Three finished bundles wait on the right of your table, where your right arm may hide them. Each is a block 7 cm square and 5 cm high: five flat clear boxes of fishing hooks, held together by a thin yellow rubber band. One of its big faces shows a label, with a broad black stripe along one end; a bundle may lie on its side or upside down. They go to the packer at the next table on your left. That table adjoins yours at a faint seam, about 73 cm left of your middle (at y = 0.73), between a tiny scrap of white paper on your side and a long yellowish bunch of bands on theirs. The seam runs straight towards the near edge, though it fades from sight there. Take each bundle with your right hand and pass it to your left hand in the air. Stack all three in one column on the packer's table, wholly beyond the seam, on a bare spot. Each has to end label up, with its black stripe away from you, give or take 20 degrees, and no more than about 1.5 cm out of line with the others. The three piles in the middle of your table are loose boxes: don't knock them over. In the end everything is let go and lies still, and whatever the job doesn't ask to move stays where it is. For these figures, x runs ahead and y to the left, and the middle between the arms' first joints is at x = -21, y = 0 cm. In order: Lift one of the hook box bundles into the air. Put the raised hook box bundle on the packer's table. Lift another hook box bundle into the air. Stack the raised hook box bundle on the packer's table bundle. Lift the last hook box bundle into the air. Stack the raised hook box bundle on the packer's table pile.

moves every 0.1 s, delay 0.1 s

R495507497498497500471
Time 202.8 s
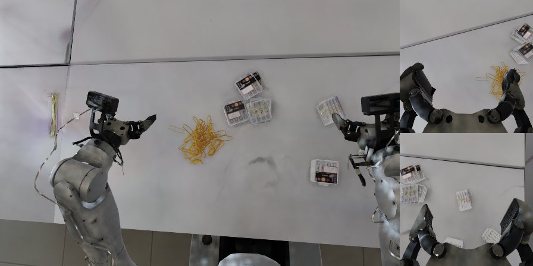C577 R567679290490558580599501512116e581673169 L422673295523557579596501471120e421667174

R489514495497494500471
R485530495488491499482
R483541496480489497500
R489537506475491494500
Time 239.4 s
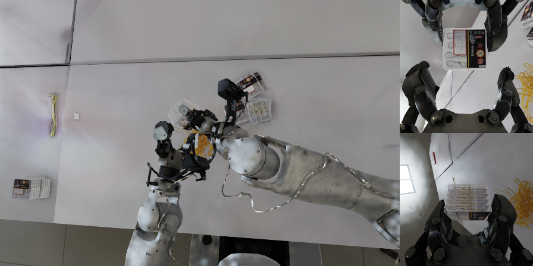C577 R460675291433549556550586486075e577647229 L454679285520504598551585486107e423660146

L502499510
L501500504
hold
hold
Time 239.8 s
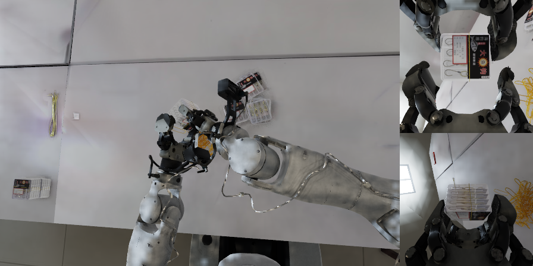C577 R460675291433549556550586486075e577647229 L455678288520504598551585486107e424662149

hold
L500501500499500500460
L500500500499500500460
L500498500500500500460
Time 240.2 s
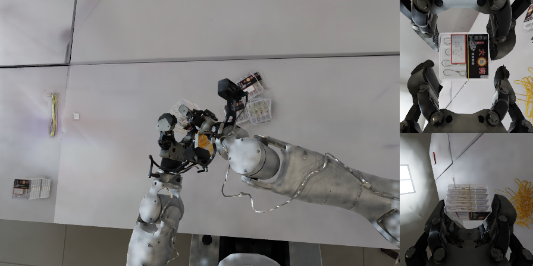C577 R460675291433549556550585486075e577647229 L455679288520505598551585486076e424662149

L500500500500500500460
L500500500500500500460
L500500500500500500460
L500500500500500500460
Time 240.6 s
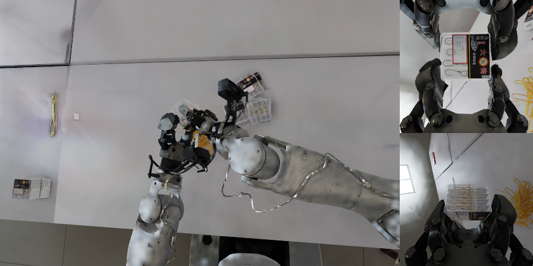C577 R460675291433549556550585486075e577647229 L455679288520505598551585486075e424662149

hold
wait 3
R500500500500500501534
R500500500500500501534
R500501499500500500528
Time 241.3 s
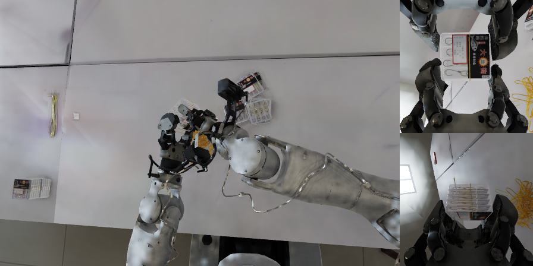C577 R460674291432547556549586486098e577647229 L455679288520505598551585486075e424662149

R501503499499500499509
R501502499
hold
hold
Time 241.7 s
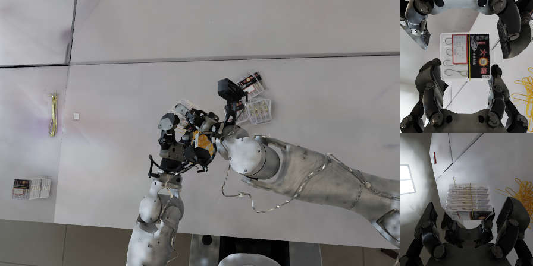C577 R460675291432548556549586485107e578647229 L455679288520505598551585486075e424662149

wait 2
R502499499 L500499497
R504498497 L499499495
R509495495 L494499486500499499490
R512493492 L489499478499498498490
R513492491 L473501473496495494490
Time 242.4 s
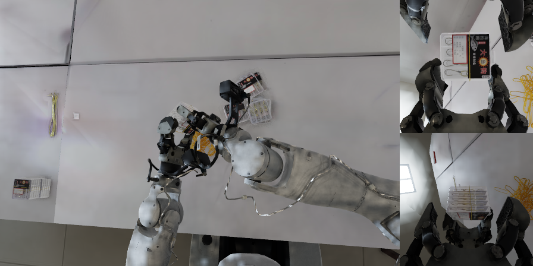C577 R462673289432548556549586485107e580648228 L453679283518505598553584486075e424659144

R513492491 L459501472493492489490
R515491490 L445503475491487486490
R516490489 L438503478490485484490
R516489488 L435504478491483483490
